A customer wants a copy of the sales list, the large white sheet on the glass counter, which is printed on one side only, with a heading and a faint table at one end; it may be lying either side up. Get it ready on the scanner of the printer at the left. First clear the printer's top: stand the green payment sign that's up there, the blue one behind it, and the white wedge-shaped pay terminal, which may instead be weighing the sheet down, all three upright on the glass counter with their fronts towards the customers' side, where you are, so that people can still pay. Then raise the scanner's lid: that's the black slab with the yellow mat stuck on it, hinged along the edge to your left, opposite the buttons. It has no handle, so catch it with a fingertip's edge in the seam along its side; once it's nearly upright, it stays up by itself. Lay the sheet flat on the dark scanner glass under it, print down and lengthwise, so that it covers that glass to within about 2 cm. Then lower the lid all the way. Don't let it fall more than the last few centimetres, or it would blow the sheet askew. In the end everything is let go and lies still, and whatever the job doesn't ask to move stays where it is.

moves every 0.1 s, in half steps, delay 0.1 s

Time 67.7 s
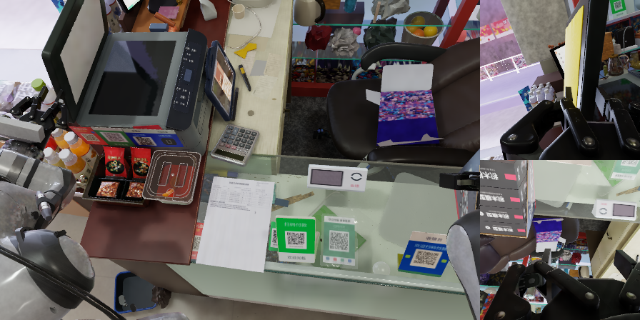C561 R599682331505587549400501507089e573639182 L358675405515501599596524485039e415613265

L444502544496502460500
L452506545495502466500
L464508542497502474500
L474508542496502480500
L486508540498504488500
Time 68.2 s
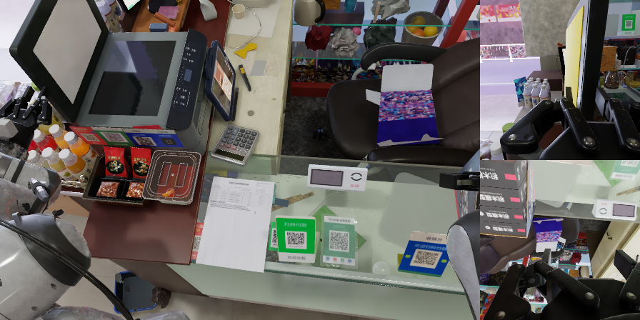C561 R599682331505587549400501507089e573639182 L349674406514500599599503486039e413614269

L494510540499504494500
L497516533
L497524523
L497526517
L497526513
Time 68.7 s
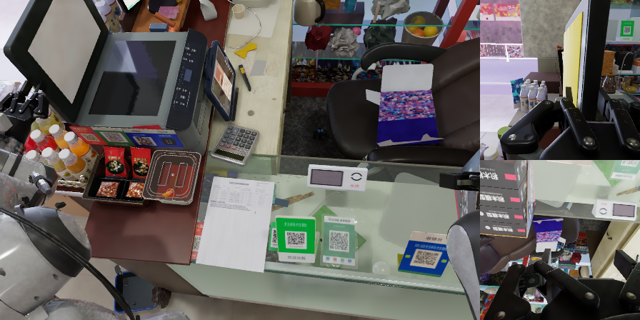C561 R599682331505587549400501507089e573639182 L348672410516498599599500484038e412615272

L496524511
L496518509
L497510505
L496502503
L498496498
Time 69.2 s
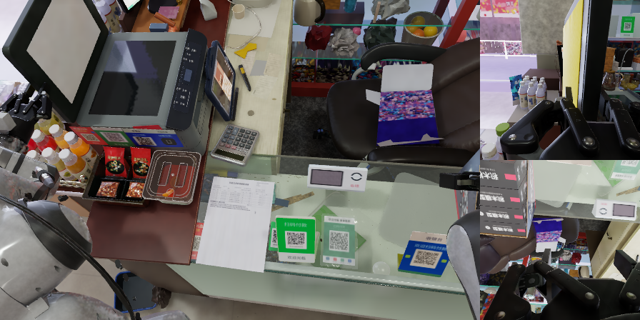C561 R599682331505587549400501507089e573639182 L348676411517500599599499483038e411616275

L498496498
L498496498
L498496498
L497496496
L497496496
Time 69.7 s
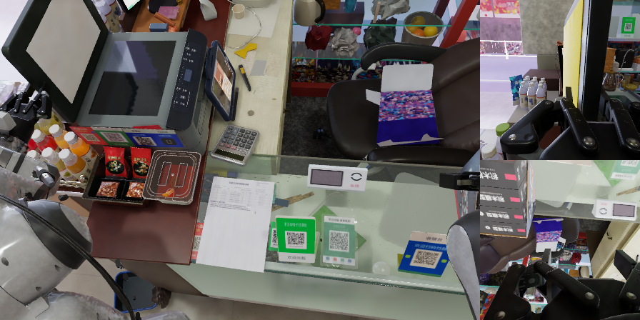C561 R599682331505587549400501507089e573639182 L348676411516500599599499484038e411616275

L499498496
L499498496
L499498496
L499498496
L499498496
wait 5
L504500499
L504502499
L504502499
L504504499
L504504499
L504504499498500500515
L504504499498500500515
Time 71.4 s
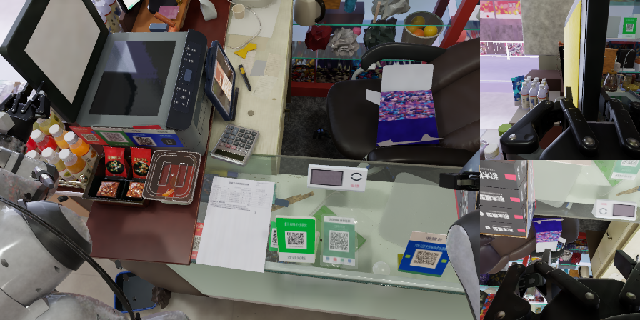C561 R599682331505587549400501507089e573639182 L347675411516500599599500484039e411616275

L504504499500500500513
L504502499
hold
hold
hold
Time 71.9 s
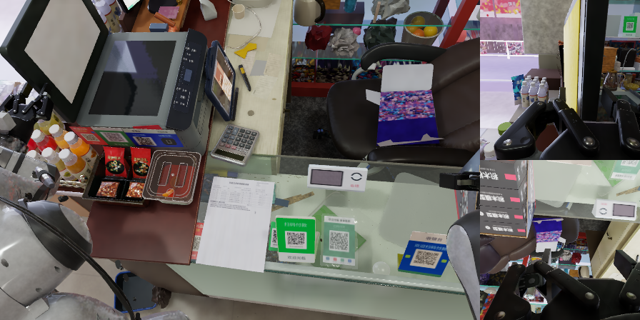C561 R599682331505587549400501507089e573639182 L348676411516500599599500484054e412616274

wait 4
L499498484
L496498468
L497502437498504500500
L500506410494506501500
L531526404484520503494
L563544407475530505494
L601564416462542506488
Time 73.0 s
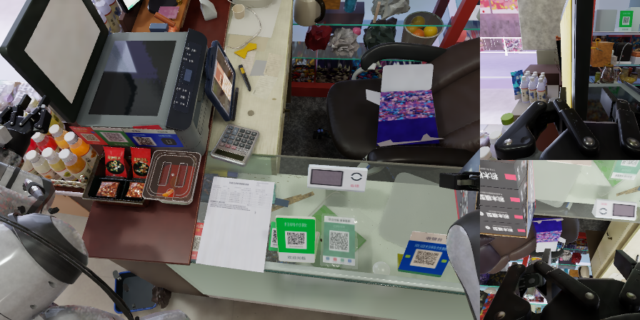C561 R599682331505587549400501507089e573639182 L349679401519505598598502481050e413614268

L625578421454548505494
L636588425449552509491
L640592428447552511500
L644594436446552515495
L643594440445550520500
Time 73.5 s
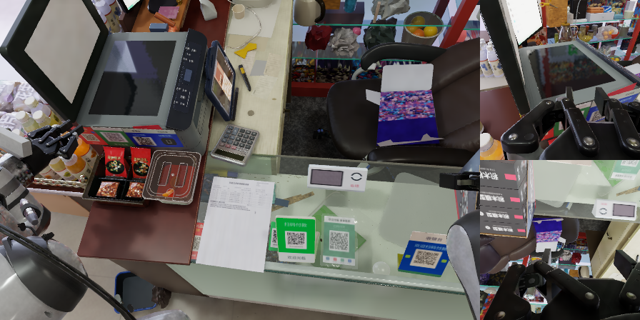C561 R599682331505587549400501507089e573639182 L373695387546534582587500451037e416613260

L642596448446548525500
L637598453447546531500
L635598460450546537500
L634598464453544540500
L631598471460544543500
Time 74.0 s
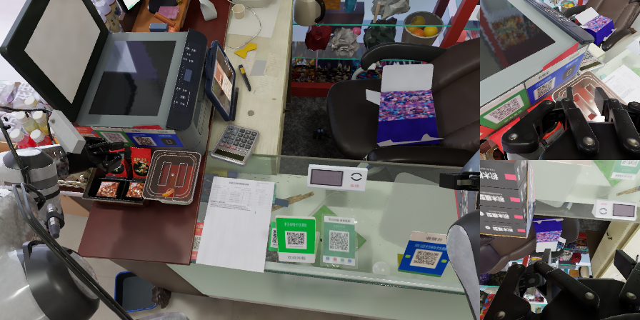C561 R599682331505587549400501507089e573639182 L402713378560564547565495424036e419612259

L630598477463542546500
L630600486469542549500
L627604494472544551500
L628606506478544552500
L626608517482544553500
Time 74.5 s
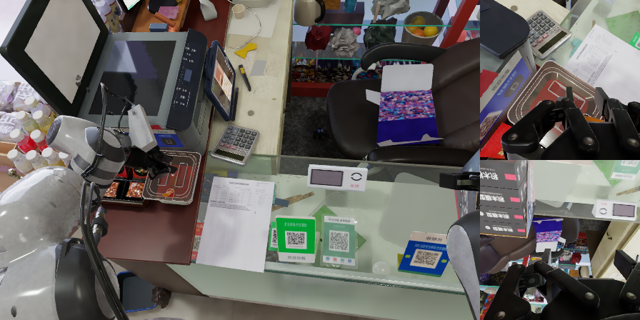C561 R599682331505587549400501507089e573639182 L431730373548587515538495408036e424612264

L626606529490544551500
L628604539494546548500
L629600551499546545500
L631600559501544543500
L617592562504538538500
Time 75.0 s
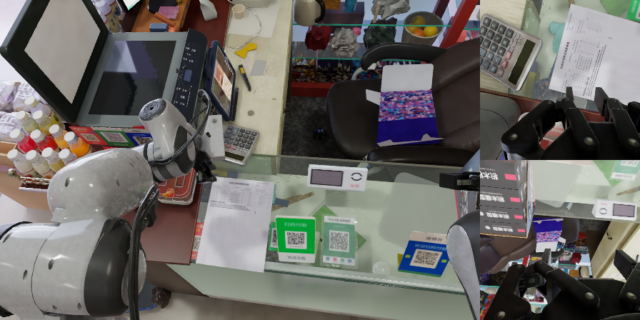C561 R599682331505587549400501507089e573639182 L457748373520598500505499400036e431616277

L603584563503532532500
L573566556503522524500
L549550551502514518500
L521532545502504512500
L503520536502498508500
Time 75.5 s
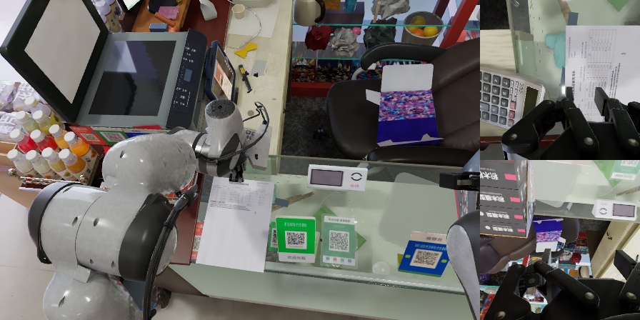C561 R599682331505587549400501507089e573639182 L475760378503600499483500402036e439622291

L492512530501494506500
L489510527501494506500
L491510524501494506500
L492510522501494506500
L496510519499494504500
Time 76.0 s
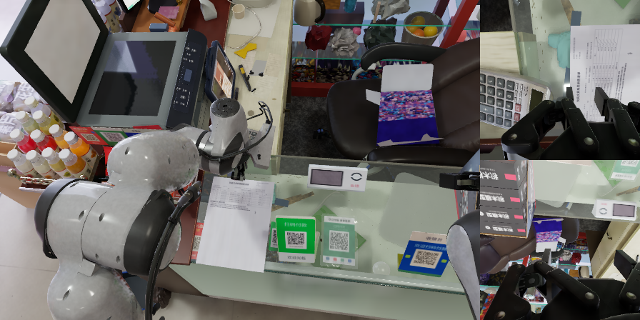C561 R599682331505587549400501507089e573639182 L475760380502600500482501402036e440623293

L499508513
L499506506
hold
L499498496
L499496494
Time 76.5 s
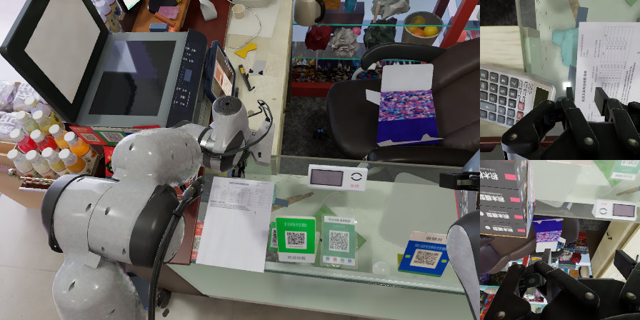C561 R599682331505587549400501507089e573639182 L475762383500600500484500401036e440625296

L499494496
L497496496
L497496496
L497496496
L497496496
L499496496
L499496496
L499496496
L499496496
L499498496
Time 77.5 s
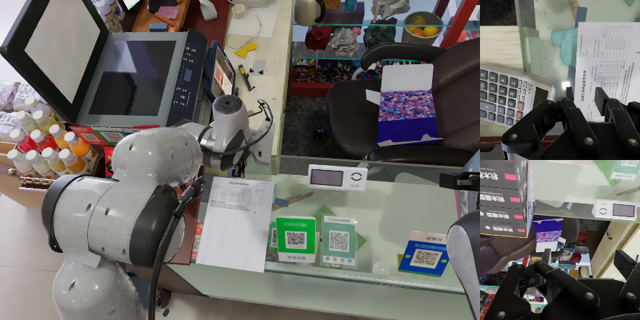C561 R599682331505587549400501507089e573639182 L475762383500600499484500401036e440625296

L499500496
L499502496
L499502496
L499502496
hold
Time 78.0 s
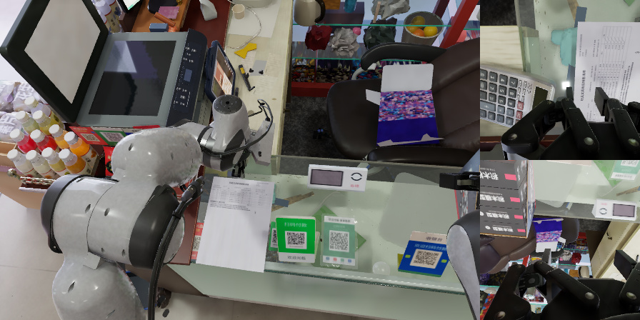C561 R599682331505587549400501507089e573639182 L475762382500600499484499401036e440625295

hold
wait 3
L500518500
L498534498
L498562498
L496586503
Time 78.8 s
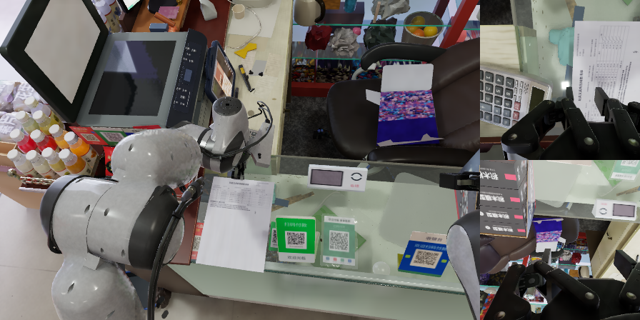C561 R599682331505587549400501507089e573639182 L475763381500600499484499401036e440625296

L497592507
L500588510
L503570514
L505554515
L506538517
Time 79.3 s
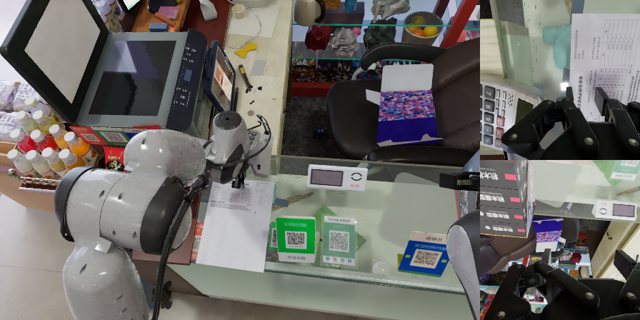C561 R599682331505587549400501507089e573639182 L474775379500600499484499401036e442629301

L506530519
L506524519
L504524520
L504524520
L504524520
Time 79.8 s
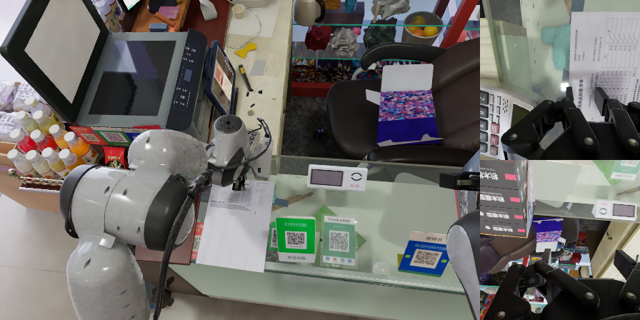C561 R599682331505587549400501507089e573639182 L474778379500600499484499401036e442631303

L506522521502500502464
L506520521502500502464
L506518521502500500467
L506516521502500500476
L506516521502498500486
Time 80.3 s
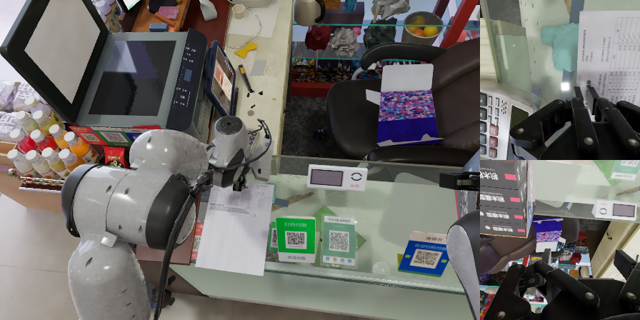C561 R599682331505587549400501507089e573639182 L474779379500600499483499401011e443631304

L504516518502500500492
L503512514502500500492
L501512506500500500492
L500512500
L500512498
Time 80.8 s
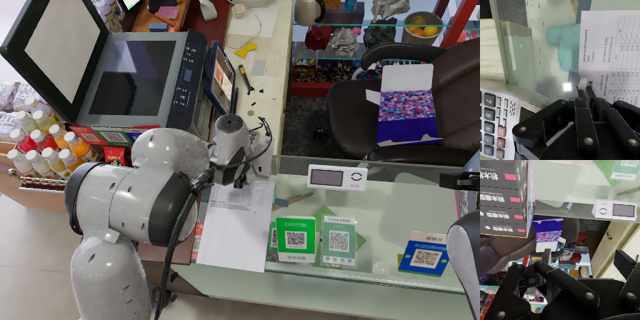C561 R599682331505587549400501507089e573639182 L474780382500600500483500401008e443632305

L499512496
L499512496
L499512496
L499512496
L499494494
L498478492
L497440486
L496402480
L494364473
L495338464
L494324452
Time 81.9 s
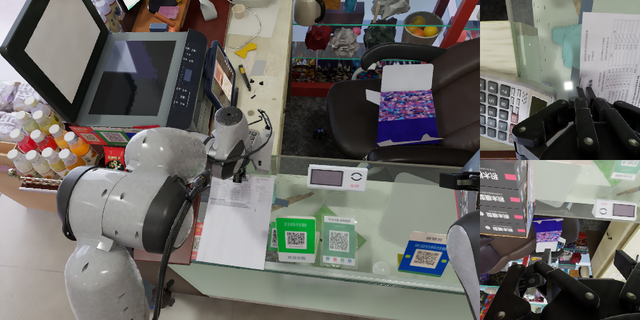C561 R599682331505587549400501507089e573639182 L474770384500600501483501401008e442629300

L494322440
L492322430
L491322424
L490320420
L490318420
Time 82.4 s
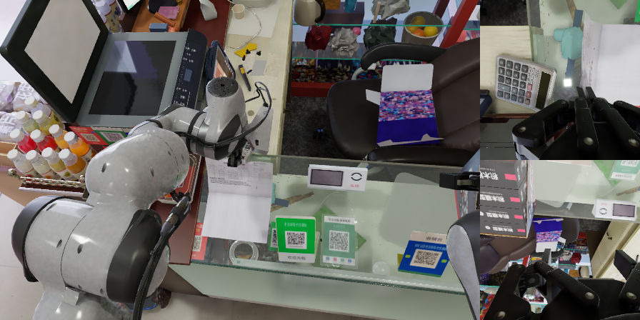C561 R599682331505587549400501507089e573639182 L474739381499600501485501401008e437618281

L490320420
L491322424497504496492
L495342434497504496492
L498362441497504496492
L502400451495504495492
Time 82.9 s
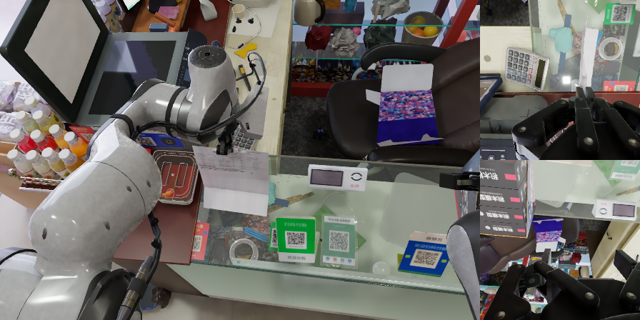C561 R599682331505587549400501507089e573639182 L472708372498600502486502401008e432612262

L504428458495504495492
L505460466493506495492
L505480473493506497492
L505490474493506497492
L505494476493506497492
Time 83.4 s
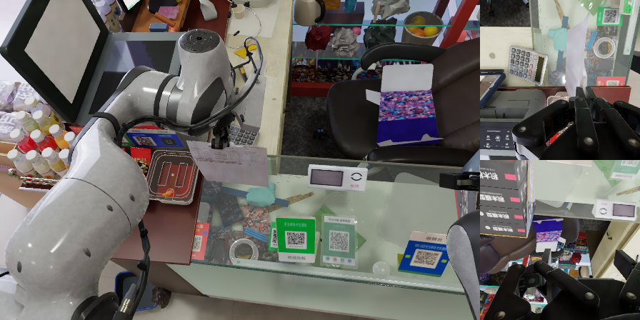C561 R599682331505587549400501507089e573639182 L471697369498600502486502401008e430612256

L505494476495506497492
L506492478495506495492
L504492481495504497492
L501492485
L498494492
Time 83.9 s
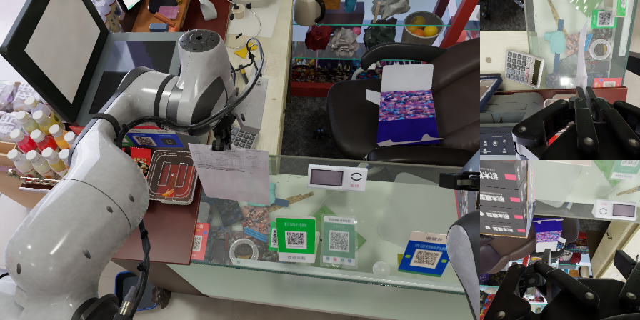C561 R599682331505587549400501507089e573639182 L472697367500600500484500401008e430611256

L497496496
hold
hold
hold
hold
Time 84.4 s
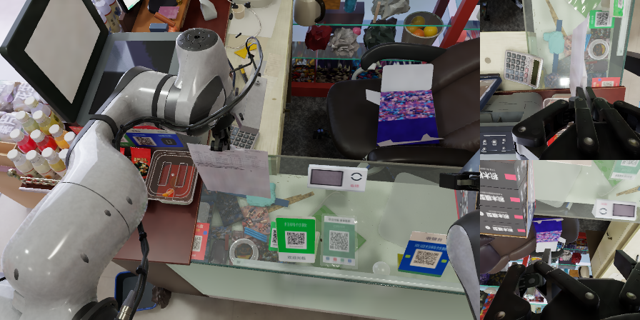C561 R599682331505587549400501507089e573639182 L472696366500600500483500401008e430611255

hold
hold
hold
hold
hold
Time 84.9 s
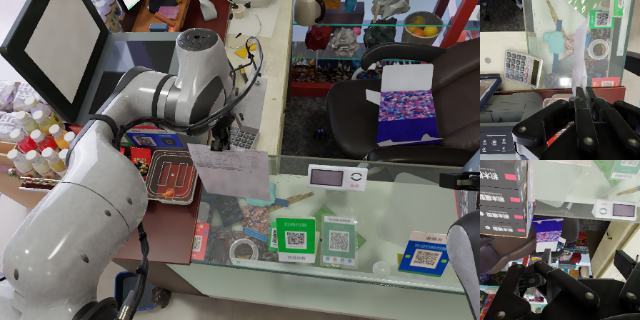C561 R599682331505587549400501507089e573639182 L472696366500600500483500401008e430611255

hold
hold
hold
hold
hold
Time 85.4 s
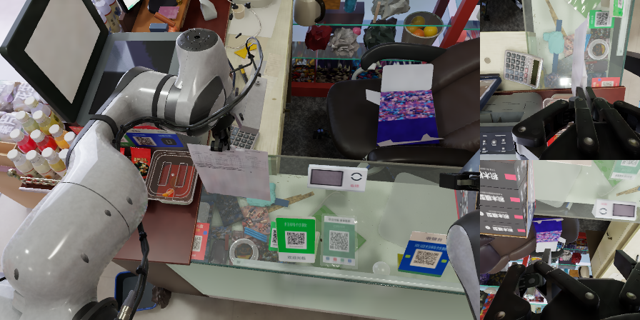C561 R599682331505587549400501507089e573639182 L472696366500600500483499401008e430611255

hold
L502484502504500497492
L504468501505500497492
L511426502511500494492
L513388501514500491492
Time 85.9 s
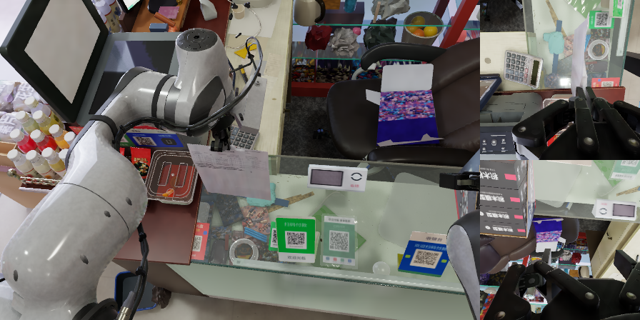C561 R599682331505587549400501507089e573639182 L472694366501600501484501401008e430611253

L512346500518500488492
L512322498520500488492
L503312504522500487492
L494312509523500485492
L474318522524498487492
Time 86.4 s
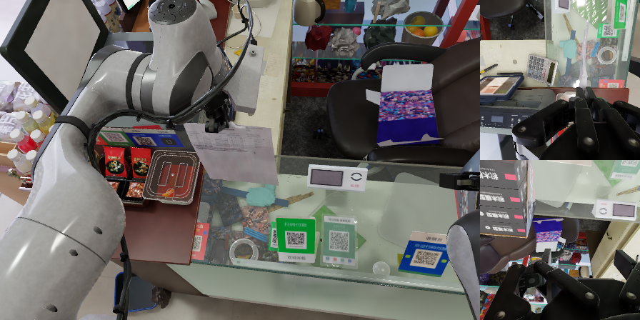C561 R599682331505587549400501507089e573639182 L474668367508599513485514402008e428612246

L458326533526498487492
L433342551526498488492
L415356562525498491492
L391380576523498493492
L377400585524498495492
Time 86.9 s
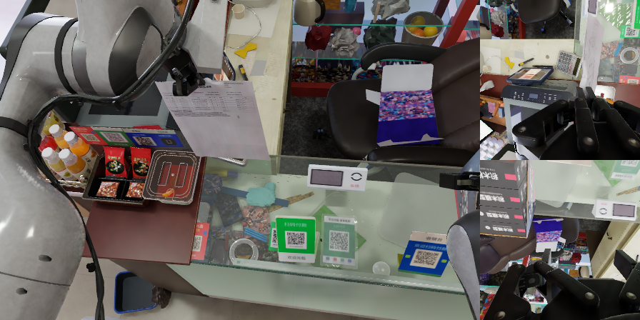C561 R599682331505587549400501507089e573639182 L464637373514594531489533406008e426612242

L366426595522498498492
L363444606520498500492
L360464613518498500492
L356476615519498502492
L354490616517498505492
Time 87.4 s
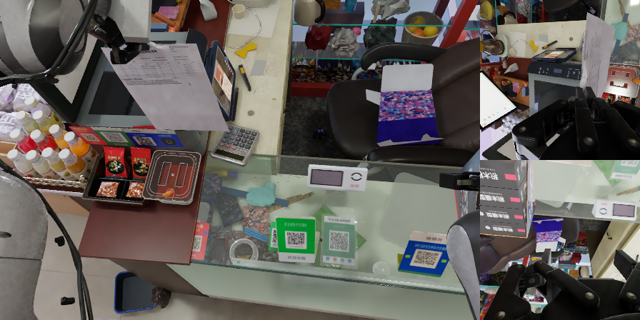C561 R599682331505587549400501507089e573639182 L438626387514589544492545411008e425612246

L352498614517498505492
L352504614516498507492
L352510614514498507492
L363514628518498507492
L374516640522498506492
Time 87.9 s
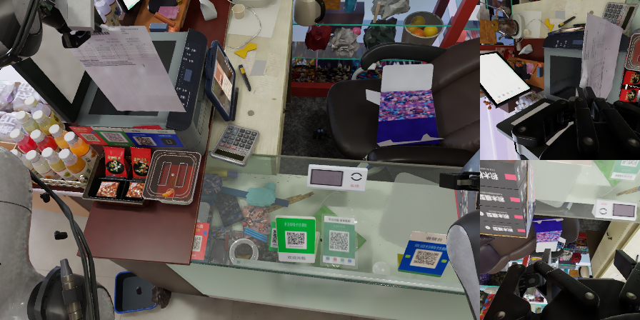C561 R599682331505587549400501507089e573639182 L407628406510584553493554416008e423612260

L402516661530498506492
L423516673536498505492
L452512681542498504492
L470510682545498501492
L486506679547500501492
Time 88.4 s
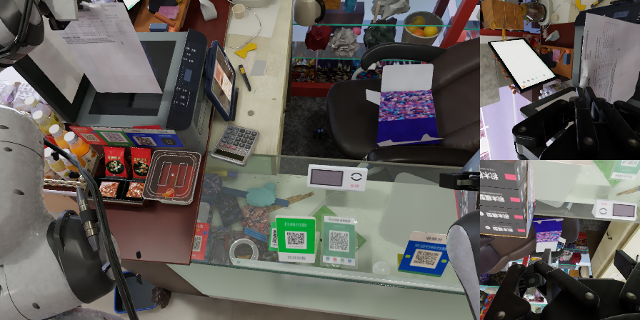C561 R599682331505587549400501507089e573639182 L394632434509570571494571430008e422616277

L497504674547500501492
L505502675547500501492
L509502674547500501492
L509504674547500499492
L509508674549498498492
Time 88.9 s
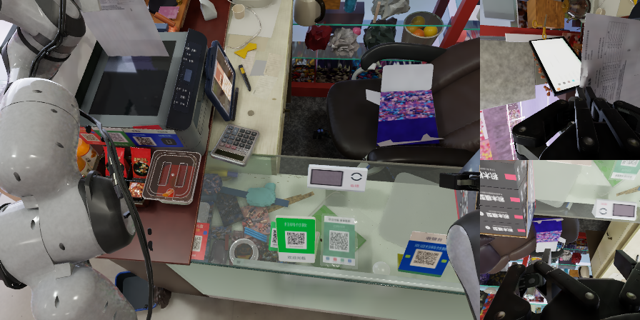C561 R599682331505587549400501507089e573639182 L395634460511549587496587451008e422623294

L506518656545498499492
L502530640543498499492
L500528608535500501492
L497522582527500501492
L492504553518500500492
